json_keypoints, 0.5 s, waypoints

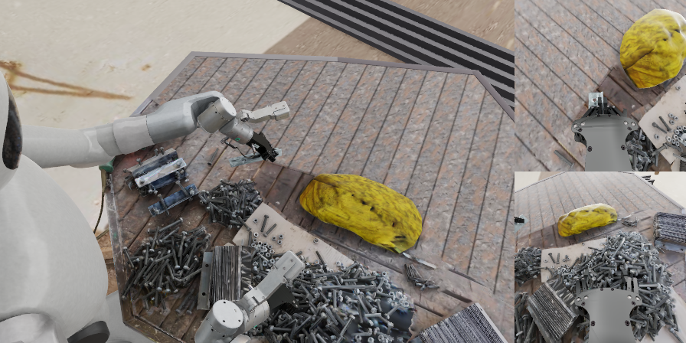R 460 -222 157, 79 16 -60, 18 -98 -2, 69. L 646 171 98, 60 -14 -79, -23 -97 0, 3. Camera 207 -495 1084, 30 51 -80, 87 -50 0
{"right": {"points": [365.5, -240.7, 228.9, 451.7, -178.1, 157.9, 467.9, -266.0, 156.3]}, "left": {"points": [574.3, 188.5, 192.3, 643.7, 159.9, 98.0, 649.0, 182.3, 98.0]}}

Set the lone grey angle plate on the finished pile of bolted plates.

{"left": {"points": [400.4, 269.3, 192.7, 461.8, 227.8, 97.8, 470.5, 245.8, 97.7]}}
